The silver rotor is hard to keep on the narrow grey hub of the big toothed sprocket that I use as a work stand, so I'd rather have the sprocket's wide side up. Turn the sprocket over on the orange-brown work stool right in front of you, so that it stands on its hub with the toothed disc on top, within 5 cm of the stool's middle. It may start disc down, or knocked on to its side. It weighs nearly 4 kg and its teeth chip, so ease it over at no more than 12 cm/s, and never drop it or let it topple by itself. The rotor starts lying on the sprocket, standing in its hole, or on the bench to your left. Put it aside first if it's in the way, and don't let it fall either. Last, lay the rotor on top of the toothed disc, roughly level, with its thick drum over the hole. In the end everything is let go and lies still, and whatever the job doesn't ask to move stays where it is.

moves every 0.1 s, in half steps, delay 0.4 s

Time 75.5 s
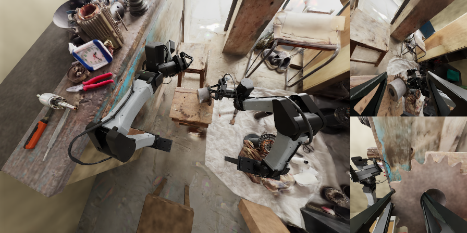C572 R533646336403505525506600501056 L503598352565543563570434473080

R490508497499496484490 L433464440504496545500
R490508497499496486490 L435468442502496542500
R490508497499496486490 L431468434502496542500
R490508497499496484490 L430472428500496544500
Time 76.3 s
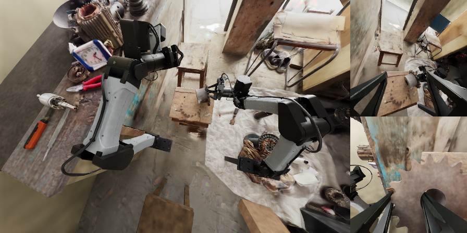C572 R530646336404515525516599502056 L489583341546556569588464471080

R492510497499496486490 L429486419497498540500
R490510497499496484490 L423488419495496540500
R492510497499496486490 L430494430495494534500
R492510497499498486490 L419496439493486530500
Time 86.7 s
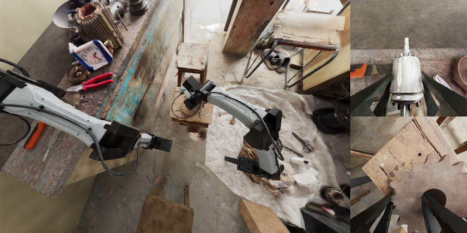C572 R507659321475595519575506566055 L364580297430568523532501595053

R480502518512518503490 L496502498
R480500518512518503490 L496502498
R480500518512518503490 L496502498
R480502518512518503490 L496502498
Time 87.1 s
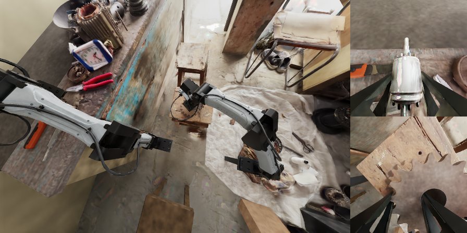C572 R506660320479595521575501566055 L364580297430568523532501595053

R480500518512518503490 L496502498
R480500518512518503490 L496502498
R482500519512514503490 L496502498
R482500517510510503490 L496502498
R482500517510506503490 L496502498
R485500515510504503490 L496502498
R485502515510500503490 L496502498
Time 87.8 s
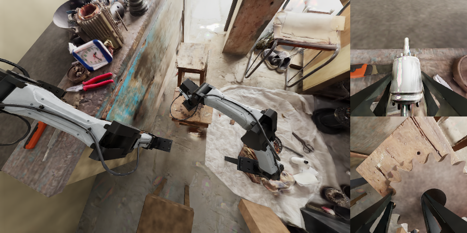C572 R506660320481595523578501562055 L364580297430568523532501595053

R485500513510498503490 L496502498
R485500513510498503490 L496502498
R485502513508498503490 L496502498
R487500513508498503490 L496502498
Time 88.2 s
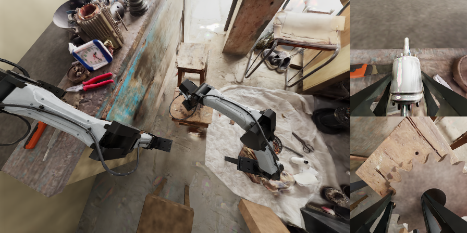C572 R506660321482595524581501559055 L364580297430568523532501595053

R487500513508496503490 L496502498
R487500513508496503490 L496502498
R487502513508496503490 L496502498
R487500513508496503490 L496502498
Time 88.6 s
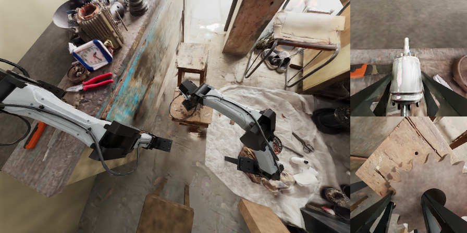C572 R506660321482595525581500558055 L364580297430568523532501595053

R487500513508496503490 L496502498
R493498509506496503526 L500478496500500504490
R502498504504496502526 L502452496501500510490
R502496502502496502523 L505426494503500514490
R499502484490494505500 L509402493506498521490
R499498484487494509500 L513378493512498527490
R499498484487494509500 L517356491517498538490
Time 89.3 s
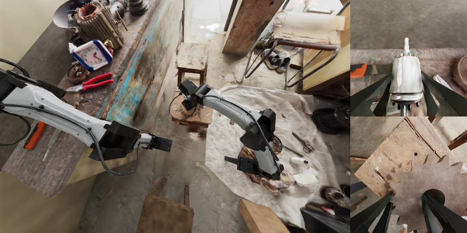C572 R506660322484594528582497557068 L364580297430568522532501595053

R499498484487494509500 L519358492519498540490
R500492482487494509500 L517358493522500544490
R500488482487494509500 L512360497526500546490
R502474478487492509500 L506358503530500549490
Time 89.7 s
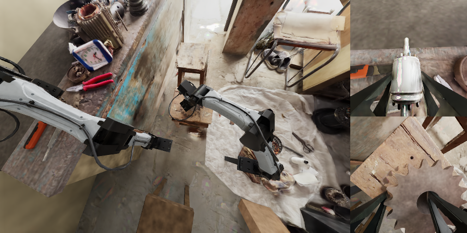C572 R506659324486594532582493557079 L364580297434573518532505595053

R504462474487492511500 L501358506530500551490
R515444465491488513500 L501358506530500551490
R524424454494484518500 L499362506530502551490
R535406439500480522500 L499372506528502547490
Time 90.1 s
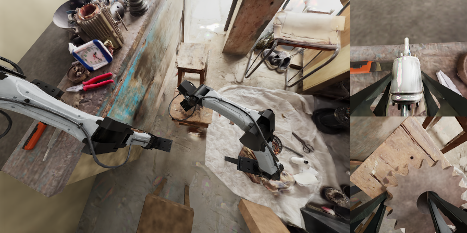C572 R506659324486594532582493557079 L366580295437576515531507595053

R539396423502476528500 L497388508524502542490
R536412429498480522500 L491408511521502536490
R531430420494478524500 L481440516518502528490
R519456401490472523500 L470468521513502517490
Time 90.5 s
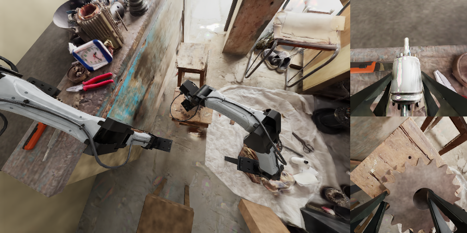C572 R509655323482592536580492559081 L367574294432572517531506595053

R522482385482470519500 L466486523509502511490
R522472381482470521500 L472494526505504506490
R518460383484470525500 L480496524503504506490
R516466381482470523500 L484498523504504504490
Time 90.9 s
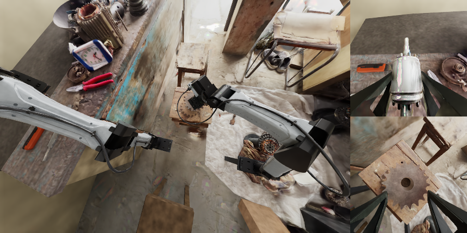C572 R519641321476584549580489559081 L370563292424561522530504595053

R521468377478472520500 L498494522503508506490
R525476376476472518500 L508488523505510506490
R527488376475474516500 L514486521505512508490
R531490372473474514500 L534474521505518510490
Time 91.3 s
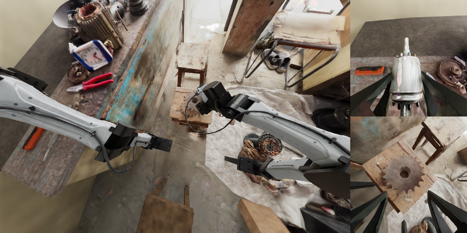C572 R526634312471580553578488561081 L369563294424560524532503595053

R533490370473474514500 L550468520507520513490
R531496372471474512500 L557464517507522513490
R535502371469474509500 L573466516507526513490
R536508369467474509500 L581470517505530512490
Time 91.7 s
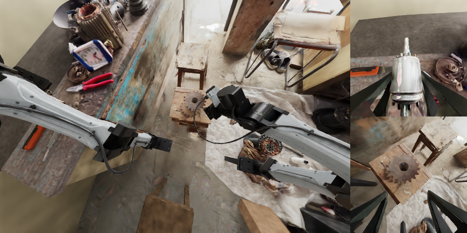C572 R533626305467575557578488561081 L371565298426562528536502593053

R531518374465472507500 L575480517503528508490
R527522378465472505500 L579486517503532506490
R520526385465472505500 L579490517501534506490
R516534389464472503500 L573496518501532506490
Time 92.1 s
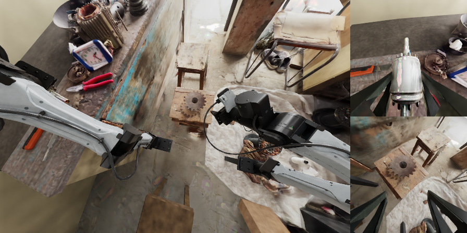C572 R541618297464571561579489561081 L381560300427557538546501589053

R509538394464472503500 L576496521502536504490
R505540402464472503500 L580498525502538504490
R500544408464472503500 L564498526502534504490
R494546413464472503500 L565502532500538504490
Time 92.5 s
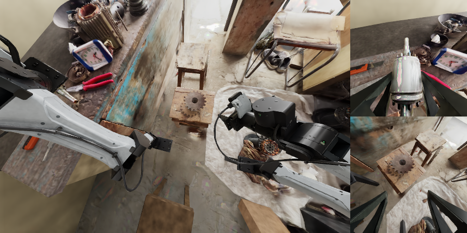C572 R546614292462569562579489561081 L393557301431554548558500582053

R489548417464474503500 L567506536500540502490
R487548421464474503500 L553508537498534502490
R487548421464472503500 L556510543498536502490
R487548421463472505500 L560510547498540502490
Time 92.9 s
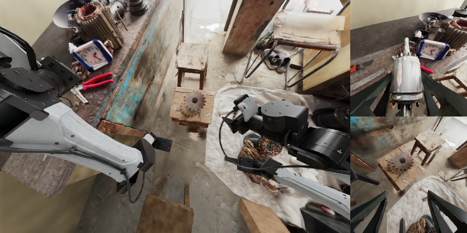C572 R549613288462569562579489561081 L409556303441552562573500568053

R485546420463472505500 L546510544500532502490
R484540426465474505500 L550510547500534500490
R483530438471478506500 L556510551500536502490
R484526450475480506500 L546504548500532502490
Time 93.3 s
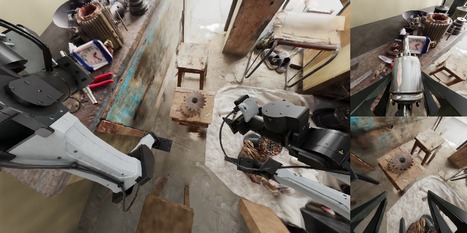C572 R549613288462569561579489561081 L419557306453552571584501555053

R483520460479484506500 L554506549502534500490
R483512470485486507500 L560504549502536500490
R484504479489490507500 L552504547502532502490
R487500487494492505500 L564502546504536500490
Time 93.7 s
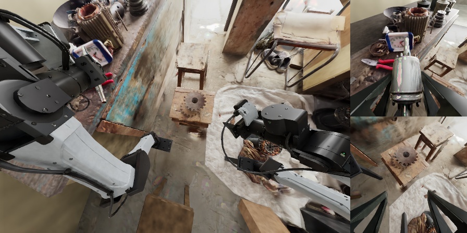C572 R550617283460574554576493565081 L429559311468554578593501537053

R491498493498496504500 L568502544504536500490
R494498497 L561502541504532500490
R496496502 L567498538506534501490
R498496502 L573498536508536501490
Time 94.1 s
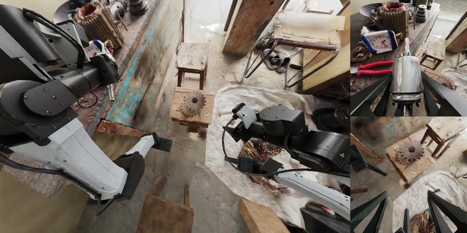C572 R549619279457577547573499569081 L440561314484556581598501519053

R500496504 L565496534508532501490
R500496504 L573500533506534499490
R500496504 L577502533506534499490
R500498504 L567502534506528499490
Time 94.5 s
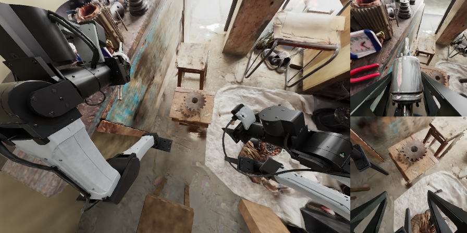C572 R548619278455577545571501570081 L451564315500558581600502498053

R500498504 L573512536506528499490
R500496504 L575518541504528498490
R498496504 L567514540506522499490
L567520542504522496490
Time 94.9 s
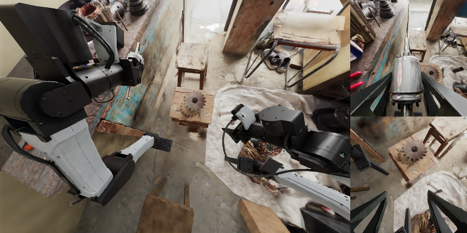C572 R548619278455577545571501570081 L463566316516559579598502479053

L570526546504520496490
L564524546504518496490
L568534546504518498490
L568538548504516496490
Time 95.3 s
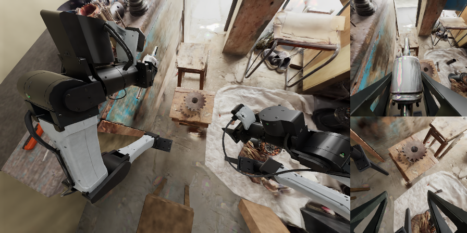C572 R547619278455577545571501570081 L472571317526562574594502466053

L564538548504514496490
L564544546502514496490
L564546544502514496490
L563542538504514496490
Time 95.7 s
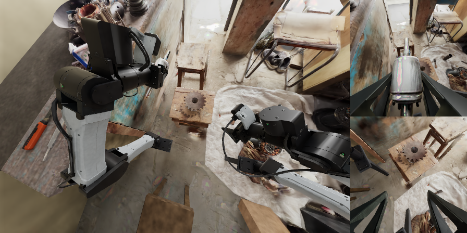C572 R547619278455577546571501570081 L481579320532564570590502457053

L565548532502516496490
L566552526502516496490
L562548523502514496490
L561552517502516496490
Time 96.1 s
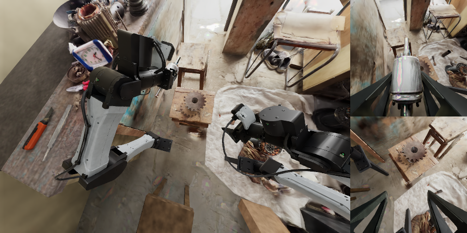C572 R547619278455577546571501570081 L489589324535567565587502451053

L561556513502516496490
L557552511502514496490
L556556505502514498490
L556558503502516498490
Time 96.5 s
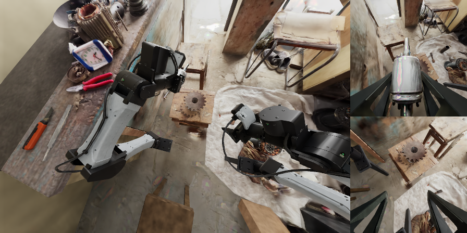C572 R547619278455577546571500570081 L495598324538569561584502445053

L550552504502514496490
L548558504502512496490
L548562504502512496490
L544552504502510496490
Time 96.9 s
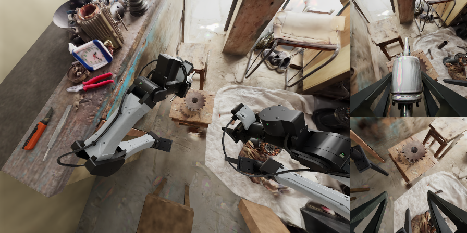C572 R547619278455577546571500570081 L502609323541571556579502439053

L542556506502510496490
L537554509502508496490
L533544511503506494490
L529540511502506496490
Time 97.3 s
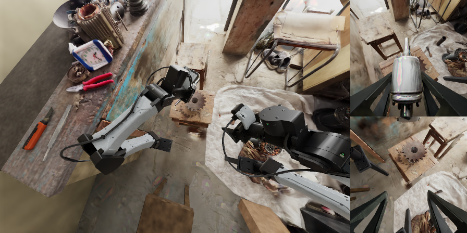C572 R547619278455576546571500570081 L509622322544573552575502434053

L527532512505506494490
L525528512505504494490
L521520510503504494490
L519518508502504496490
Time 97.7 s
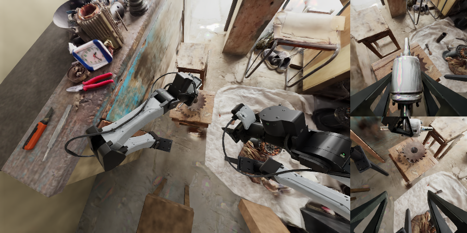C572 R547619278455576546571500570081 L512632322544575550573502432053

L517514508502504496490
L515516507502504496490
L513518507
L512516505
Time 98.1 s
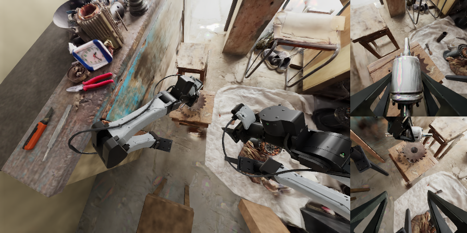C572 R547619278455576546571500570081 L514636323545574550573502432053

L512516505
L512516505
L510512505
L510508503
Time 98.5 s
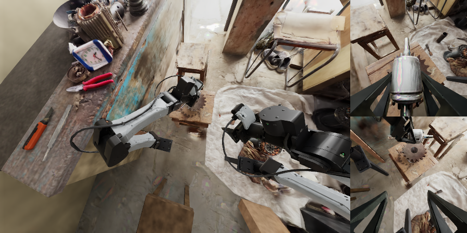C572 R547619278455576546571500570081 L515638324545573551573502432053

L508506503
L508504503
L506504501
L506504501
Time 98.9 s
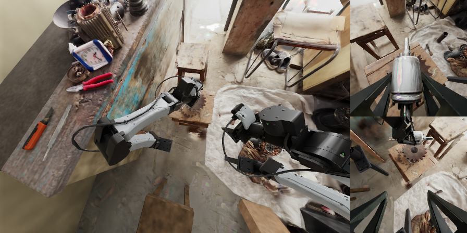C572 R547619278455576546571500570081 L515640324545573551573502432053

L504504500
L504502502
L504500502
L504496504
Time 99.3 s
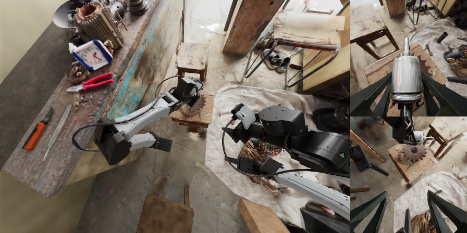C572 R547619278455576546571500570081 L515640324546573551573502431053

L506494505
L506492505
L506492505
L505502506504500496490
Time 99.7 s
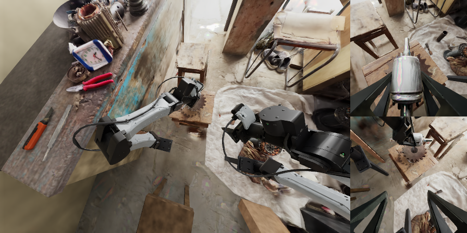C572 R547619278455576546571500570081 L515641324546574549572502431053

L507512509506500495490
L509524509507500493490
L509530509506500495490
L511524509507500493490
L513510511509500493490
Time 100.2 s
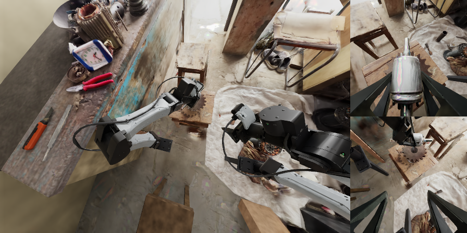C572 R547619278455576546571500570081 L516642324547573550572502430053

L513500513509500491490
L515496515509500491490
L513498513509500491490
L511500509507500493490
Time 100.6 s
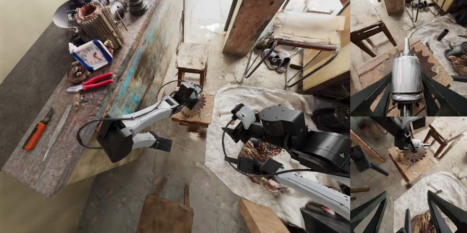C572 R547619278455576546571500570081 L515649324546574549572502430053

L507502507505500494490
L506506505
L504506502
L502506500
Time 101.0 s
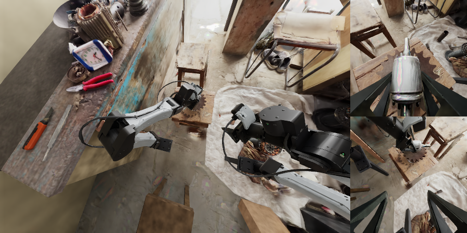C572 R547619278455576546571500570081 L517650325548571552572502430053

L500508500
L500508500
L500508500
L500508498
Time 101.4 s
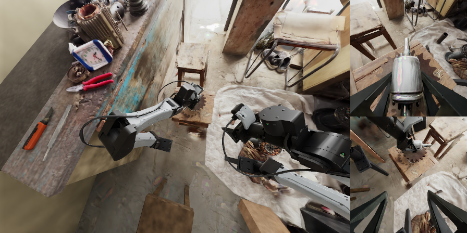C572 R547619278455576546571500570081 L517649326549569552572502430053

L500508498
L500508498
L498508498
L498508498
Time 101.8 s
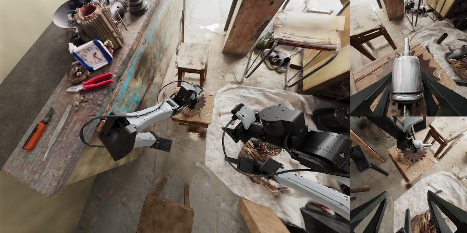C572 R547619278455576546571500570081 L517649326550569553572502430053

L496508498
L496508498
L496508496
L498506496498500502532
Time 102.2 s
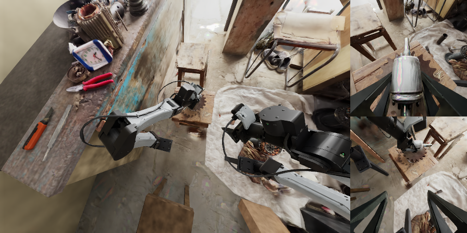C572 R547619278455576546571500570081 L518649326550568553572502430053

L498506496498500502532
L494508495496500504528
L476542476482498517500
L463560463476498524500
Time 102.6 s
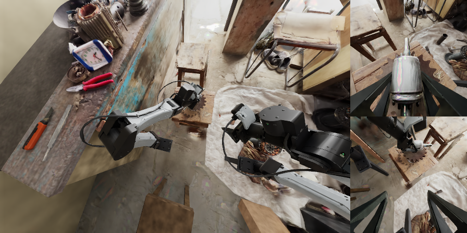C572 R547619278455576546571500570081 L518649326551567554572502430057

L457562458474498526500
L448548449474498526500
L439542440471498528500
L430530432469498531500
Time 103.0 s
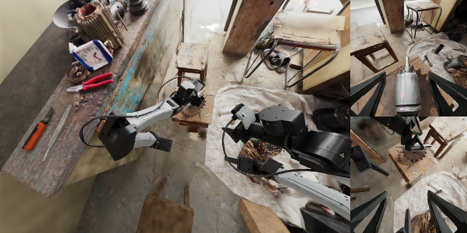C572 R547619278455576546571500570081 L522641330557556560572501430085

L424522427467498533500
L424510425467498535500
L424502427465498535500
L430504432463498537500
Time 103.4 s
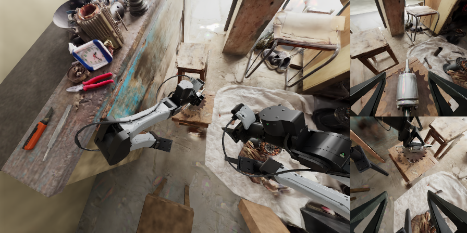C572 R547619278455576546571500570081 L520633328559552562572501430085

L433512434460498539500
L439530440458498541500
L443546445458498543500
L446564449458498541500
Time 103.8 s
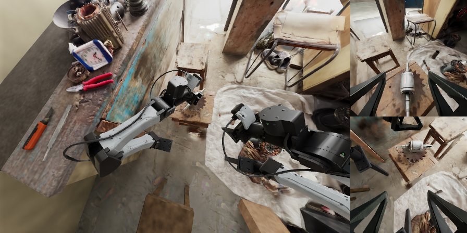C572 R547619278455576546571500570081 L516615324561548563572501430085

L450576451460498539500
L454590456462498539500
L457594458463498537500
L459590462465498535500
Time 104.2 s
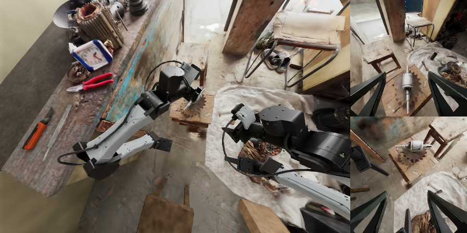C572 R547619278455576546571500570081 L514603321560550563572501430085

L461588464467498533500
L463588465469498531500
L463588465469498531500
L465584467469498531500
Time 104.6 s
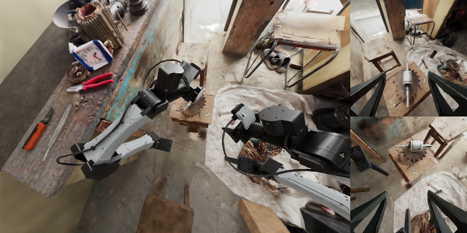C572 R547619278455576546571500570081 L512603320559553561572501430085

L467580467471500530500
L470572471474500526500
L474558474478500522500
L478546478482500517500
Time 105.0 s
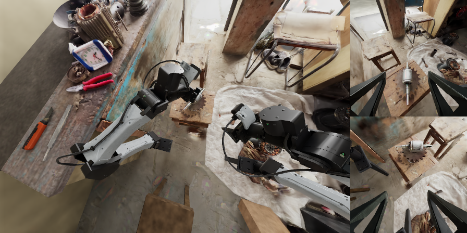C572 R547619278455576546571500570081 L511605319557556560572501430085

L481538482487500515500
L485528485489500511500
L489522489493500507500
L493514493
